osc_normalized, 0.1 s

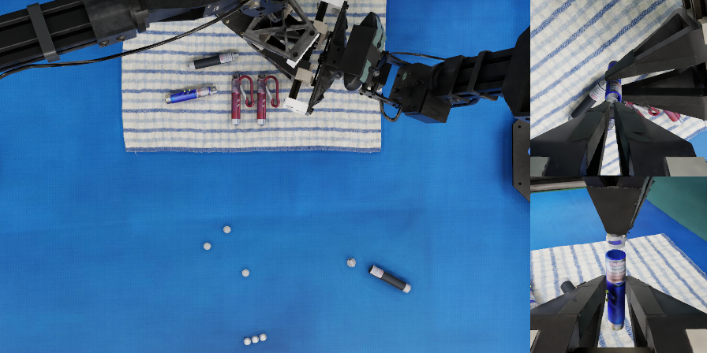R 159 -15 68, 34 94 -2, 94 -34 1, 12. L 166 -12 116, 4 -3 -100, -63 -78 0, 1. Camera -20 -14 860, 0 -1 -100, -2 -100 1

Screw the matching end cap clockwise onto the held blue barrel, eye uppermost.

[0.000, 0.000, 0.000, 0.000, 0.000, 0.000, 1.00, 0.001, 0.001, -0.006, 0.000, 0.000, 0.000, 1.00]
